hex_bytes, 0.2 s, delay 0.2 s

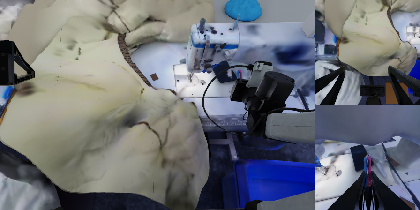R 294 471 367, 10 43 90, 99 5 -13, 15. L -289 235 203, -3 88 48, 100 0 5, 98. Camera 546, 0 87 50, 100 0 0

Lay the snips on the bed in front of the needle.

7B26B080A8D57E4798E8B800800800800800800000
